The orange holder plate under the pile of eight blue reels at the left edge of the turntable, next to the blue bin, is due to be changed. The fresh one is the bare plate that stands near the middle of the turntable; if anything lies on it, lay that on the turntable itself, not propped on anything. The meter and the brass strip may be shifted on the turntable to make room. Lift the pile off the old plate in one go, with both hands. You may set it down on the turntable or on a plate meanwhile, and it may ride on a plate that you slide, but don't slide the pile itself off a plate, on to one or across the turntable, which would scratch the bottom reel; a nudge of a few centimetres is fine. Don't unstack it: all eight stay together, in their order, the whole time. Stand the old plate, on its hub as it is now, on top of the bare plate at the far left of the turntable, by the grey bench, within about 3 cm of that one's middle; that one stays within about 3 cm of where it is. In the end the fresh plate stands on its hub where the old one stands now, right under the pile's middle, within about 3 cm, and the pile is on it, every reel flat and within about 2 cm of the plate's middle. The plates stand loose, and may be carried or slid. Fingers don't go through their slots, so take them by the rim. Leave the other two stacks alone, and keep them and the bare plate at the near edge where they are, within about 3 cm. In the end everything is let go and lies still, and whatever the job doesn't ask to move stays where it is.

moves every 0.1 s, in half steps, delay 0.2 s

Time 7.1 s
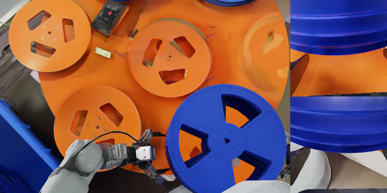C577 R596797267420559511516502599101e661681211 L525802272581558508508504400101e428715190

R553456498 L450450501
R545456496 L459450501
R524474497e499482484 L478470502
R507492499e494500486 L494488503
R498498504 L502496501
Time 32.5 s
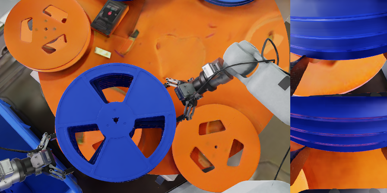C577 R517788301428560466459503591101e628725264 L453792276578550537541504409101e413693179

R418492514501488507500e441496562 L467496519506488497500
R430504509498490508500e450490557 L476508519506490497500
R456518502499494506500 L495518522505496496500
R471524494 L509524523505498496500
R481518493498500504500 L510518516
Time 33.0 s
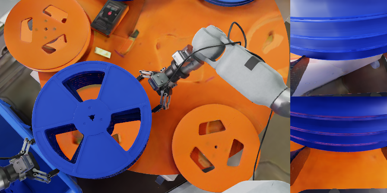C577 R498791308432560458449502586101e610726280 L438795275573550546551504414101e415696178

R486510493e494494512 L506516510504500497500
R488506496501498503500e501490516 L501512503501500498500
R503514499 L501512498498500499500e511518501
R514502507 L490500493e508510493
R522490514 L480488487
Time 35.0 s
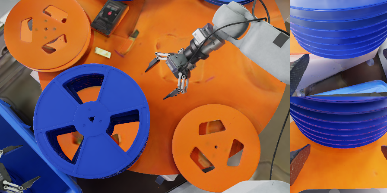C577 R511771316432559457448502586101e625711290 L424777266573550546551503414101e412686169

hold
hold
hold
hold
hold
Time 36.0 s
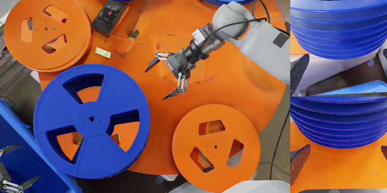C577 R510771316432559457448502586101e625711290 L424776267574550546551503414101e412686169

done
